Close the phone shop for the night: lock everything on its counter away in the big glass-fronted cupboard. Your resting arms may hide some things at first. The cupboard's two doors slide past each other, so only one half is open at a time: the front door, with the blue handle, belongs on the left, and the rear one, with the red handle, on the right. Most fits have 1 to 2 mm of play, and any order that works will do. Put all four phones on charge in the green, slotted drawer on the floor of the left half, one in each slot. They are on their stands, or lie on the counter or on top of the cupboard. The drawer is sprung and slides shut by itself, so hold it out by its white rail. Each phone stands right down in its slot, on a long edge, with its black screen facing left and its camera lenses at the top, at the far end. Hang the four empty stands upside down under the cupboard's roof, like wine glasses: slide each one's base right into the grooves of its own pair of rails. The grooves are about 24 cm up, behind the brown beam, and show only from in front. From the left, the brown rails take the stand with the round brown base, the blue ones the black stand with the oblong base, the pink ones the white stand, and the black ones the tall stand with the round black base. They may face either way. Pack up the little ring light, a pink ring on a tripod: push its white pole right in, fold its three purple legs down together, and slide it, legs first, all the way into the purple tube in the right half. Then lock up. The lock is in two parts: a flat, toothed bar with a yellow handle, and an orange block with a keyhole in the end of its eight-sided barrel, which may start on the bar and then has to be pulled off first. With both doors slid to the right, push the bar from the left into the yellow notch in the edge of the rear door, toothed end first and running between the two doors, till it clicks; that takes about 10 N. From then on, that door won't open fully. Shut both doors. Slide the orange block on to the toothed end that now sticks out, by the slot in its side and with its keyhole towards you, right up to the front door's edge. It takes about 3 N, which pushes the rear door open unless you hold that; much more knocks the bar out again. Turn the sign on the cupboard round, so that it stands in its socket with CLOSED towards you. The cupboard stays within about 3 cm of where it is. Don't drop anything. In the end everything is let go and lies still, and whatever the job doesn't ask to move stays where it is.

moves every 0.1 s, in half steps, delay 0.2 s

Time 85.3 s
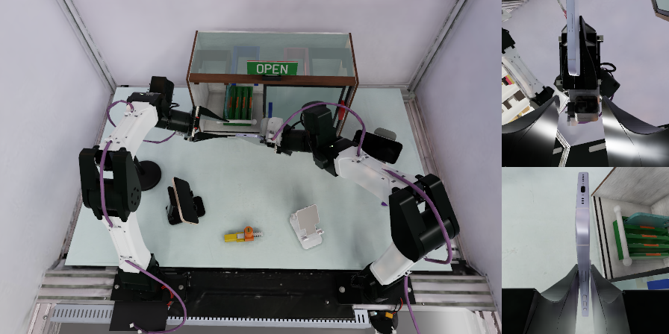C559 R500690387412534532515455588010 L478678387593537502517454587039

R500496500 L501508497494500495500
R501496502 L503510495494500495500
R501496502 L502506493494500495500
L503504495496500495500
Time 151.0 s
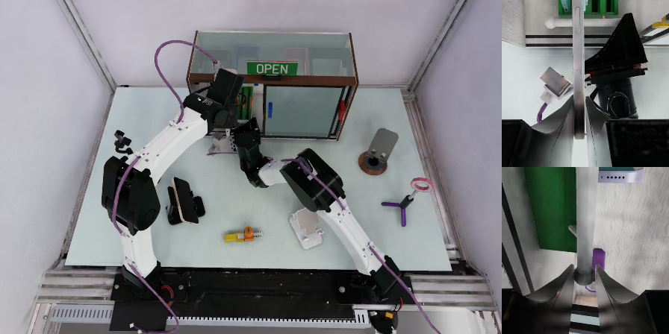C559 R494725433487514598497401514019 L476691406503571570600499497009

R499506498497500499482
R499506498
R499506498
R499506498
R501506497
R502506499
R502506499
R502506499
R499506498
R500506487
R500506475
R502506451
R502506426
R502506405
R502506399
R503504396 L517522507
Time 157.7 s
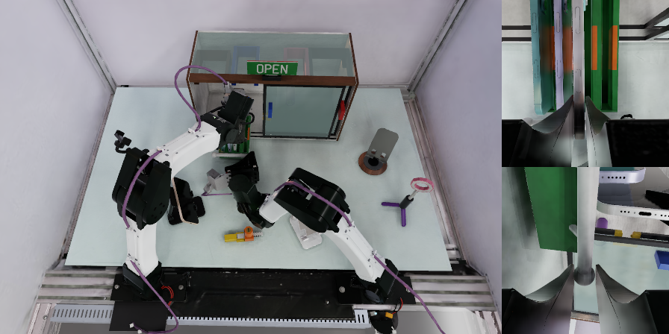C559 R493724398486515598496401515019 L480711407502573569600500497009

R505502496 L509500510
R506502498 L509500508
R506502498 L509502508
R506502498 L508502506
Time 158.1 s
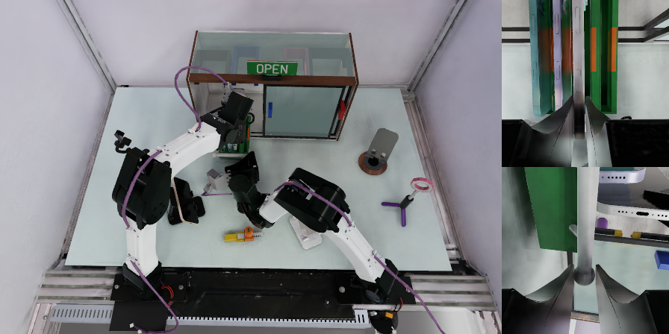C559 R493724398486515598496401515019 L480711408502572569600500497009

R506502498 L508504504
R506502498 L505504503
R506502498 L504506499
R506502498 L502508499
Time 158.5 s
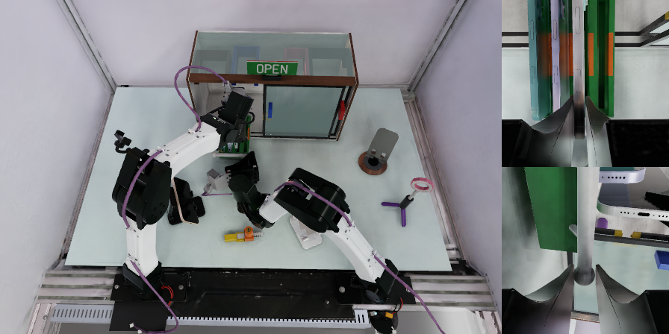C559 R493724398486515598496401515019 L481710409503571571600499497009

R505502496 L502508499
R505502496 L502508499
R506502498 L502508499
R506502498 L502508499
R506502498 L502508499
R506502498 L502506499
R506502498 L502506499
R506502498
R505502496
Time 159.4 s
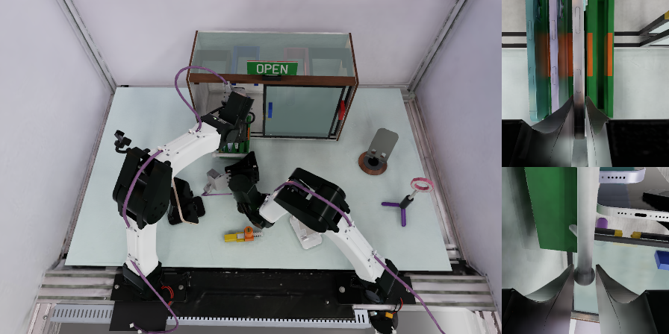C559 R493724398486515598496401515019 L481711409503571570600499497009

R506502498
R506502498
R506502498
R505502496 L504498499
R505502496 L504498499
R506502498
R506502498
R506502498
R506502498
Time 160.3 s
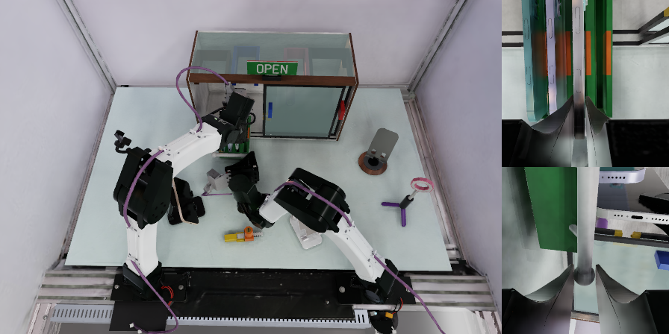C559 R493724398486515598496401515019 L482712409504571570600499496009

R505502496
R506502498
R506502498
R505502496 L498502501
R505502496 L498508501
R506502498 L499512503
R506502498 L499516503
R506502498 L498522501
R505502496 L498526501
R505502496 L497526499
R506502498 L497528499
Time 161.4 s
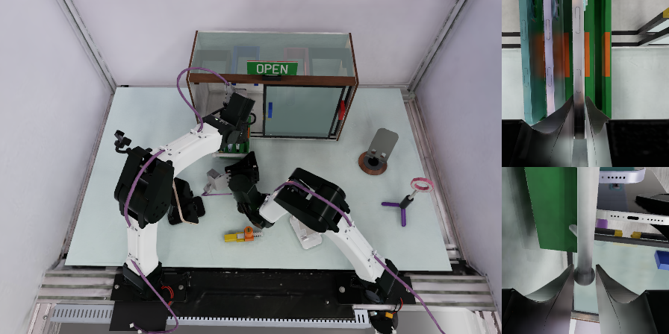C559 R493724398486515598496401515019 L482712409504571570600499496009

R506502498 L495528497
R506502498 L497528497
R506502498 L497530497
R506502498 L499528498
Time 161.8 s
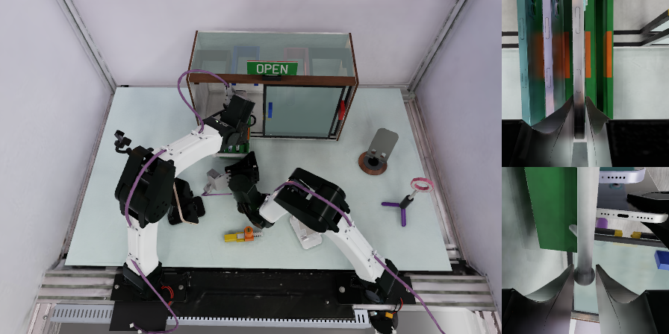C559 R493724398486515598496401515019 L482714409503571571600499496009

R506502498 L499524498
R505502496 L499526498
R506502498 L499526498
R506502498 L499524496
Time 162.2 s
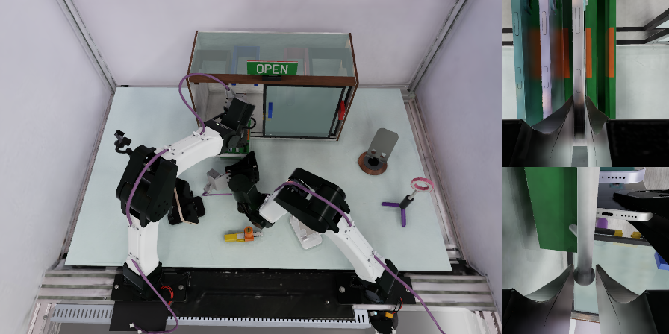C559 R493724398486515598496401515019 L482717409503571570600499496009

R505502496 L499526496
R506502498 L499528496
R506502498 L499526496
R506502498 L499522496
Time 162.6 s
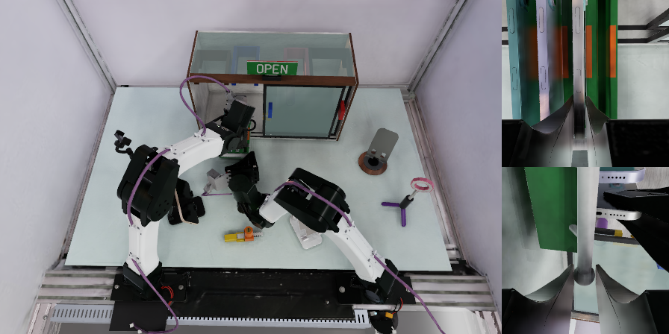C559 R493724398486515598496401515019 L482719409503571570600499496009

R506502498 L499516496
R505502496 L499514496
R506502498 L499514496
R506502498 L499514496
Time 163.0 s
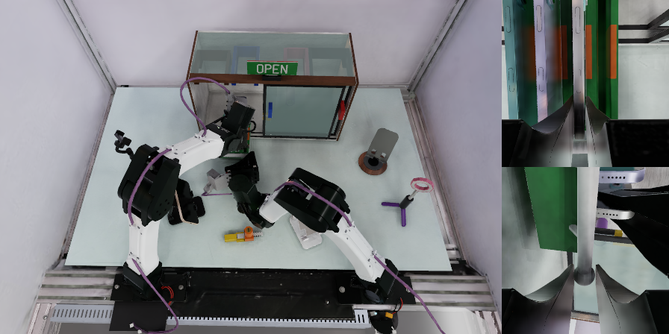C559 R493724398486515598496401515019 L482720409503571571600499496009

R506502498 L499514496
R506502498 L498514494
R506502498 L500500500500500500491
R505502496
R505502496 L499498498
R506502498
R506502498 L499498498500500500514
R505502496 L499498498500500500506
R505502496 L499498498500500500505
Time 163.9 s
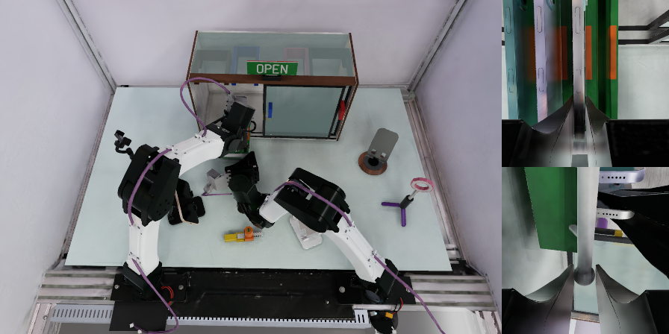C559 R493724398486515598496401515019 L482720409503570571600499496009

R506502498 L496502495
R506502498 L495506491
R505502496 L495504491
R505502496 L495506491
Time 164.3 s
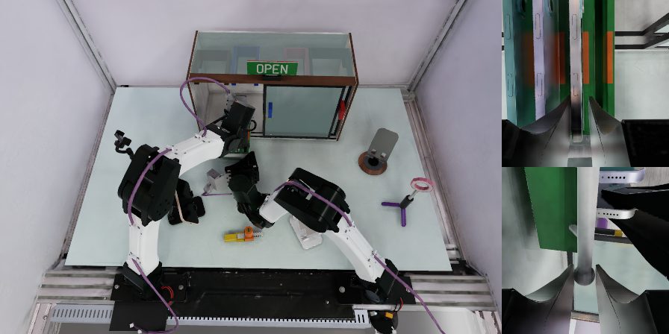C559 R493724398486515598496401515019 L483720410504569572600498496015

R506502498 L496504493
R506502498 L496504493
R506502498 L496504493
R506502498 L497502497
R505502496 L498488494
R505502496 L497474490
R506502498 L498462488
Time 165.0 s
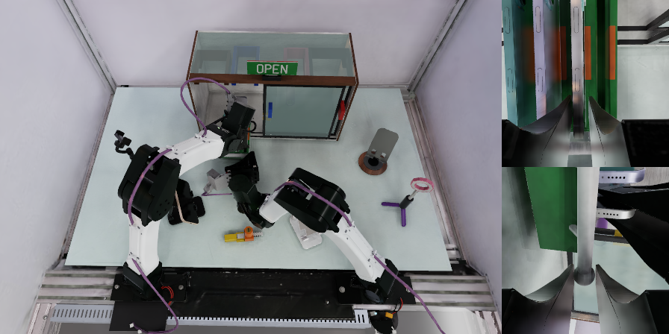C559 R493724398486515598496401515019 L482720409503570571600499496015

R506502498 L501446489
R506502498 L502418485505500496500
R505502496 L502394485509498495500
R505502517 L496372493508498493500
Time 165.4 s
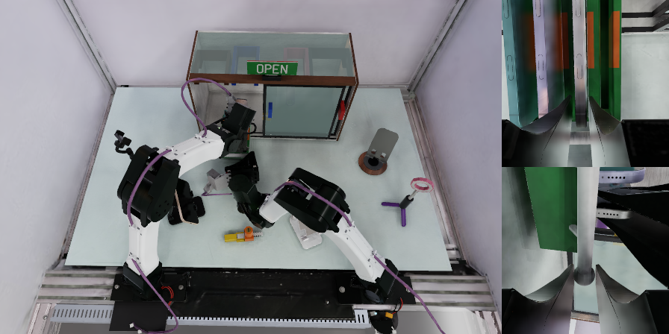C559 R493724398486515598496401515019 L481721406502573568600501495015

R508502537 L492360507510498493500
R507502544 L487376512511496495500
R504500560 L478386515507496496500
R504502574 L471394515
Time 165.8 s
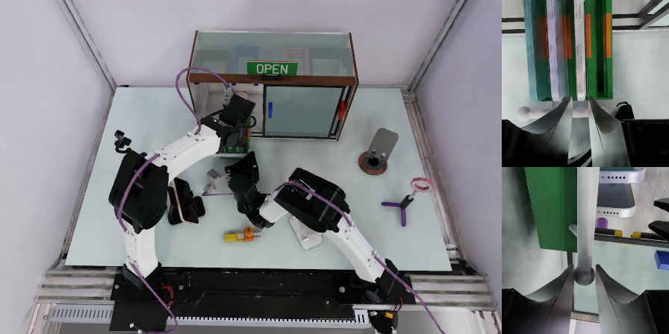C559 R493724398486515598496401515019 L482708404503572569600500495015

R504502572 L468402518
R502502581 L474424517
R504502585 L480456508
R502502594 L488476502
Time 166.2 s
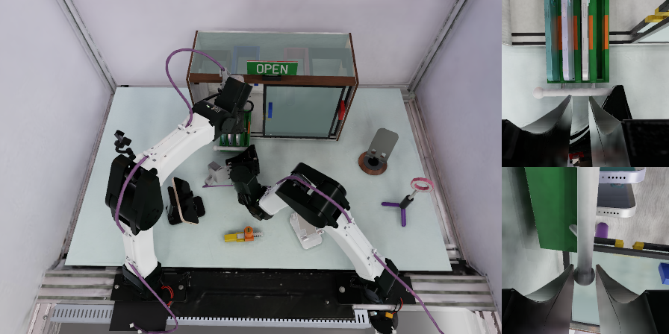C559 R493724405486516598496401515019 L480695406503571571600499497015

R503502596 L493472504
R502502575 L497470509505502496500
R502502566 L497468511507502496500
R502502560 L497468511507502496500
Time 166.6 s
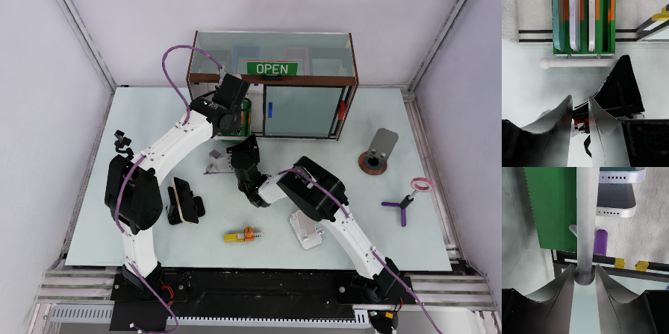C559 R494725416487516598497401516019 L478694405502573569600501497015

R501502563 L497472509507502496500
R503504556 L498478507505500496500
R501504550 L501484504
R501504544 L503490503
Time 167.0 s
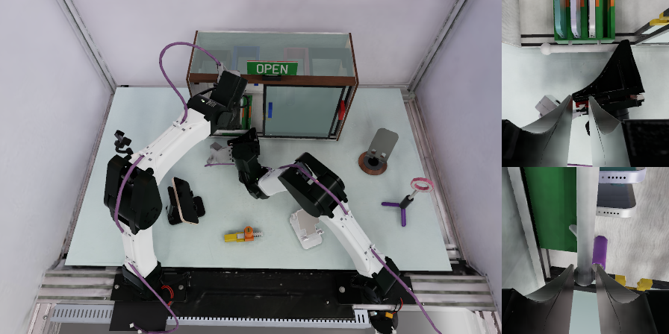C559 R494725423487516598497401516019 L478692406503572570600500496015

R501504542
R502504539
R502504539
R501504537
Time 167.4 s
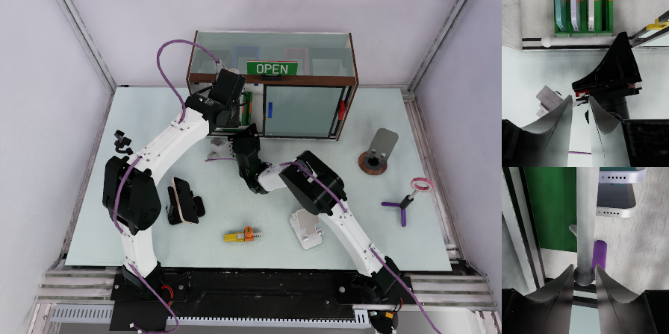C559 R494725427488516598497401516019 L478690407504571571600499496015

R501504535
R501504529
R500504525
R500504521
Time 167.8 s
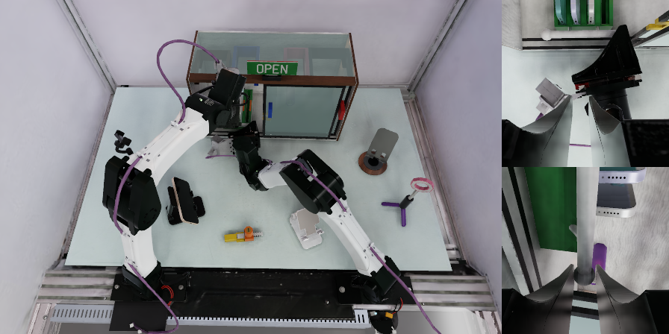C559 R494725429488516598497401516019 L478690407504571571600499496015

R500504521
R500504521
R500504521
R499504517
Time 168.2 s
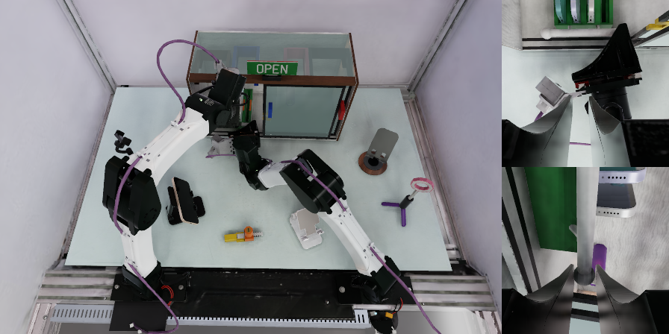C559 R494725430488516598497401516019 L478690407504571571600499496015

R499504509
R499504503
R500504500
R499504498
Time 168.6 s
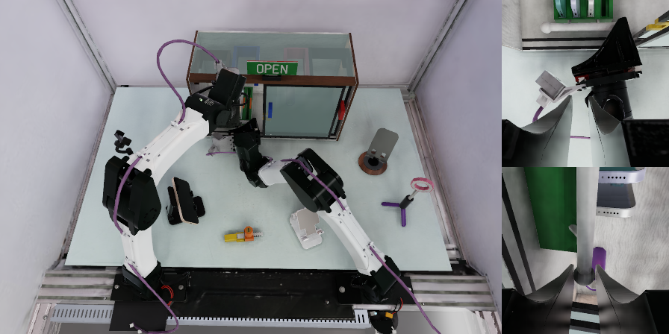C559 R494725432487516598497401515019 L478690407504570571600499496015

R499504498
R499504498
R499504498
R501504497
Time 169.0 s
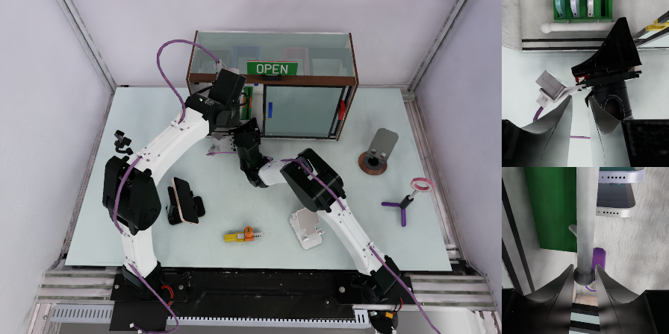C559 R494725432487515598497401515019 L478690407504570571600499496015

R501504497
R502504499
R502504499
R502504499
R502504499
R502504499
R501504497
R501504497
R501504497
R502504499
R502504499498500501522 L490472488506510519524
R502504499498500501522 L482442476511522536524
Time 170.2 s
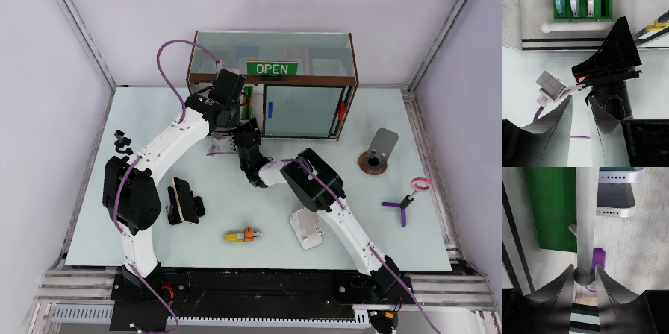C559 R494725433487515598497401514019 L478690407504570571600499496015

R502504499498500501521 L467436456509532556517
R500488500 L459440435504538568500
R504468478507504508500 L451460419494542575500
R509454455511508513500 L440486410487542579500
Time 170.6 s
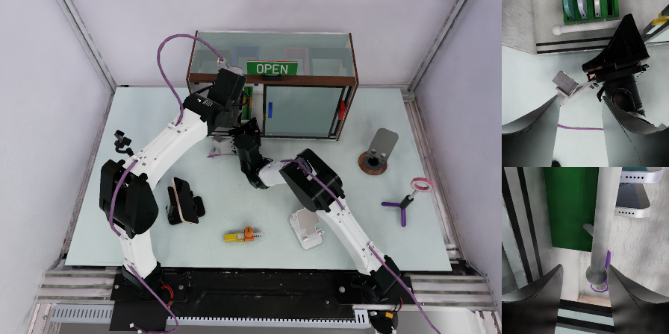C559 R495727432486517598495401516040 L476685404501568574599511488039

R511462429505504515500 L433508399481544586500
R510472411497504516500 L430518392478546589500
R502478413484498522500 L432512385477550587500
R493480423475492529500 L436506382479554586500
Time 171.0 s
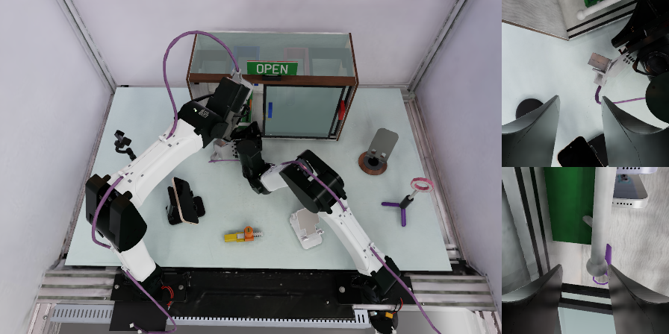C559 R496727426485516597497401516041 L470680391495569573586540468039

R500454452472494544500 L433502381480556584500
R512444471469498556500 L432500383482558583500
R515430481468502565500 L432504389484560583500
R515424481465506570500 L429506394486560582500
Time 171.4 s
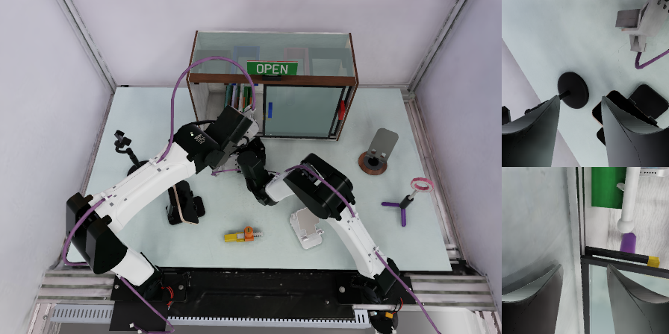C559 R497731413480530593504405531040 L464682373490571569556562445039

R521422479464510572500 L429512401488562581500
R521428474460512573500 L430514405490562581500
R523432466456514574500 L431518413492562580500
R523436459452516576500 L433520418496562581500
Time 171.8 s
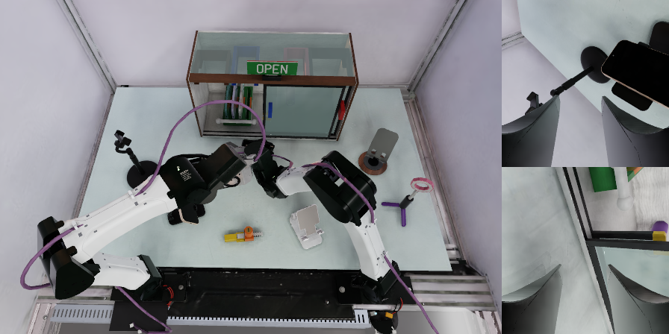C559 R501727409473542587531418549040 L456683356489571570516570431039

R525432452451518576500 L434526429500562580500
R524430449448520575500 L435530434502562579500
R524426444448522575500 L442534443506560572500
R523424440446526576500 L448536449510556564500
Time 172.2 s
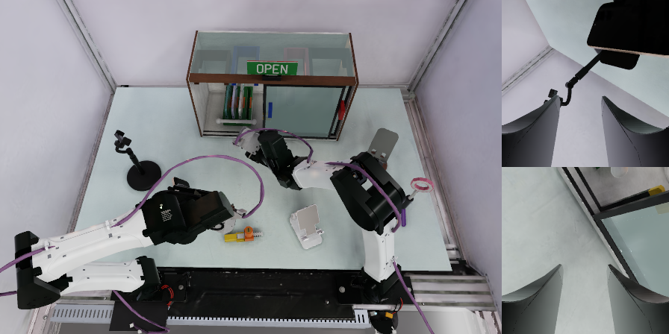C559 R507722403466553578558447562040 L449688342493569572473568432039

R523420434446528574500 L463538457514554557500
R523418432443528572500 L472536463517550549500
R522414428442528570500 L490532469519544540500
R523414426442528570500 L504528474518538532500
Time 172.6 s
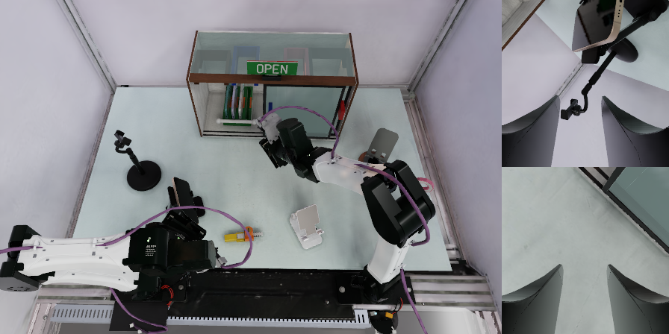C559 R512715395458561567578487561040 L445696332503566575438560449039

R521412420440528569500 L523522486518534524500
R518412417439528567500 L537518497517534520500
R518414431453524559500 L510520524514514517500
R517416448467522550500 L484520543513496515500
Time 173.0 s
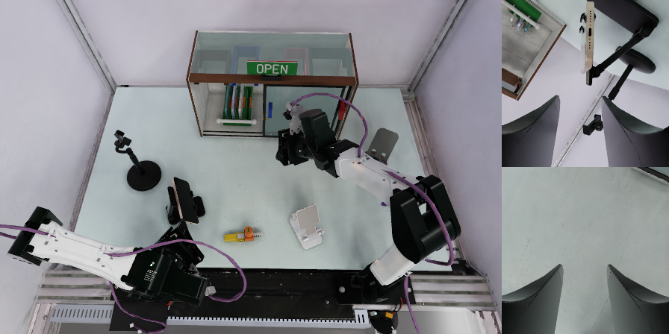C559 R518706386449565557585529544040 L448703327515564575423555468039

R509434470485514532500 L475510541511492513500
R501450483496506520500 L485498526511498515500
R496462493502500512500 L500490513512508517500
R497466497507498508500 L500490508510506518500
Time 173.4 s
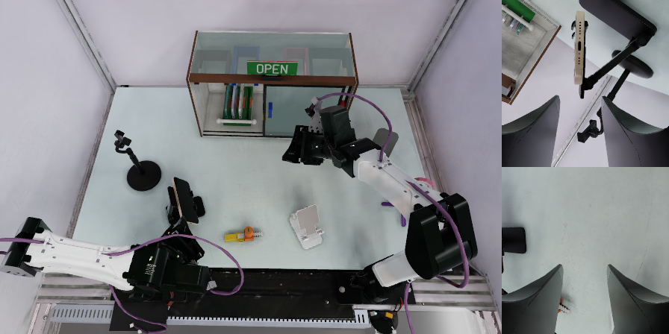C559 R521698379443564551581553525040 L446707331513564576424556466039

R498466501509498508500 L496490508510504518500
R499466503510498505500 L494490506510504518500
R499466504512498505500 L494492506509502516500
R499472504509498503500 L491492505506502513500
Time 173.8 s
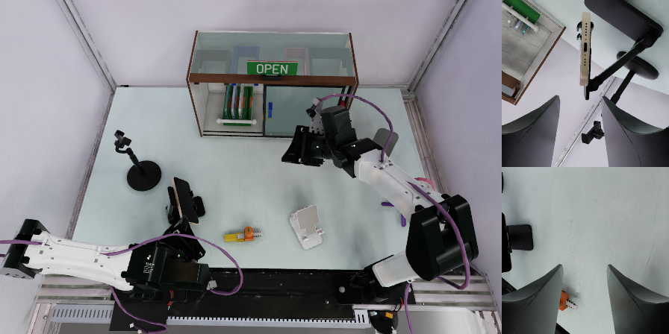C559 R520698377441564550580556523040 L447707332514563577423555469039

R499480504507500502500 L492494502504500507500
R498490507 L494496500
R498494507 L496498499
R498494507
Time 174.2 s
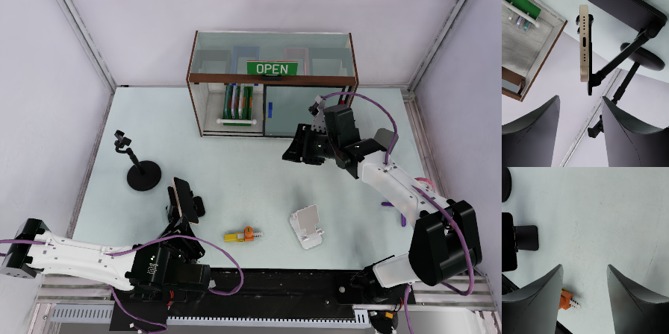C559 R521695377440561551579556525040 L447706332511561579419552471039

R498494507
R498494507
R498494507
R498496507
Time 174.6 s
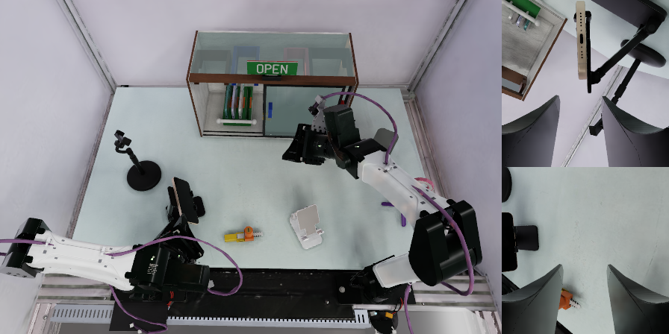C559 R521695377440561551579556525040 L446706332510561579418551472039

R498496507
R500496506
R499498504
R499498504
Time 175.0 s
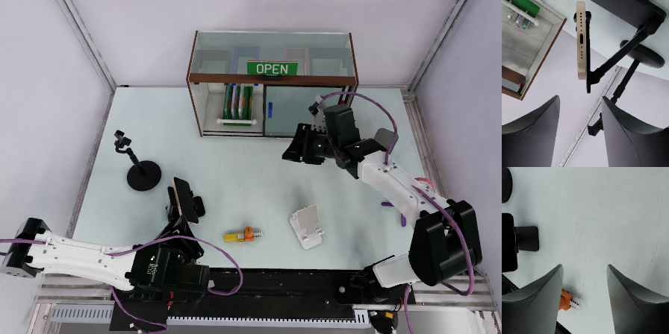C559 R520694377440561551579557525040 L446706332510561579419551471039

R499498504
hold
hold
R502504499
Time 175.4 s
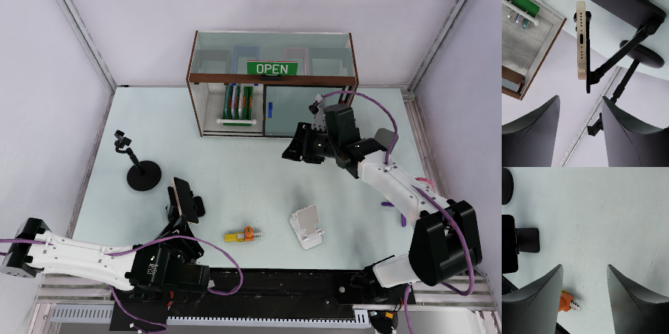C559 R520694378440560552579556526040 L446706332510561579419551471039

R501506497
R501506497
R499506498 L505508503
R499506498 L506516506
R501506497 L508524512500498500500
R502506499 L506530519
R502506499 L503532522
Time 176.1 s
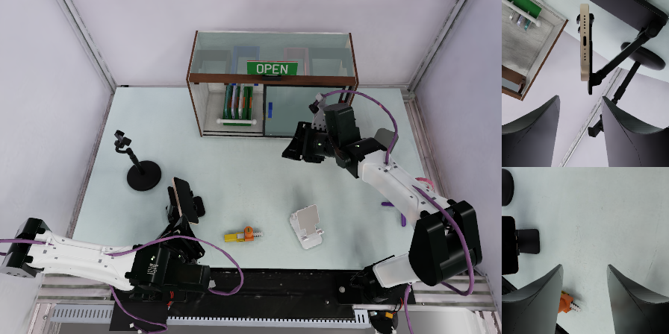C559 R520693378440560553579556526040 L447706332511560579420553471039

R499506498 L505530523
R499504498 L509528522
L510526520500506500500
L511526515498508501500
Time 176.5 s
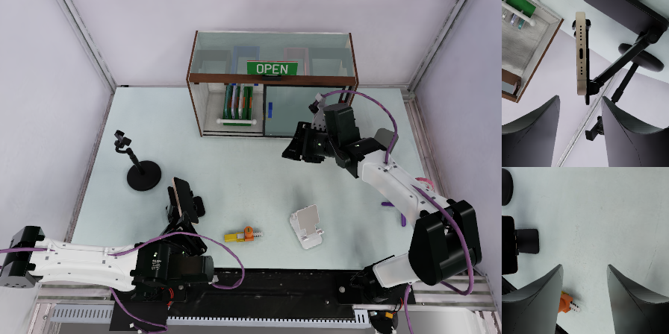C559 R520694378440560552579556526040 L447709336508560580420552469039

L511526513498508501500
L511526513496506501500
L509526514496506501500
L510522512496506499500
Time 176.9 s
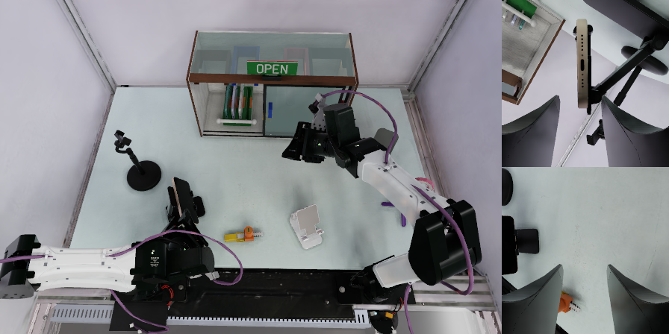C559 R520694378440560552579556526040 L447711339508558581420552470039

L508520506496506499500
L509516501496506499500
L506516500496504499500
L504516499
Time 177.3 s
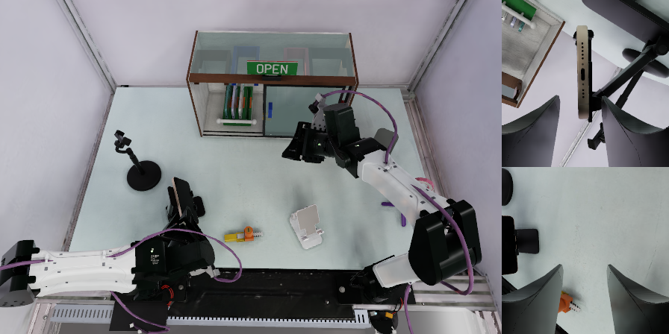C559 R520694378440560552579556526040 L448712340508559581420552471039

L502516499496502499461
L502514499496502499461
L500510500498502501475
L502506499498502501492
